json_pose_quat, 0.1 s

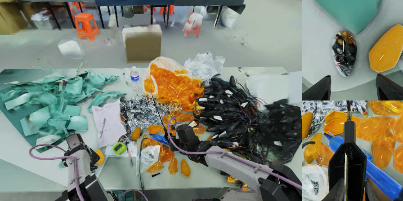R 293 -49 117, 60 31 -74, 24 -95 -20, 20. L 187 377 77, 17 21 -96, 80 -60 1, 48. Camera -62 75 827, 67 -2 -74, -2 -100 0
{"right": {"position": [0.293, -0.049, 0.117], "rotation": [0.137, -0.929, -0.081, -0.334], "gripper": 0.020}, "left": {"position": [0.187, 0.377, 0.077], "rotation": [0.055, -0.885, -0.446, -0.122], "gripper": 0.048}}

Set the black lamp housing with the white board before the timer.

{"right": {"position": [0.295, -0.021, 0.132], "rotation": [0.210, -0.900, -0.152, -0.349], "gripper": 0.015}, "left": {"position": [0.192, 0.347, 0.100], "rotation": [0.048, -0.887, -0.451, -0.087]}}
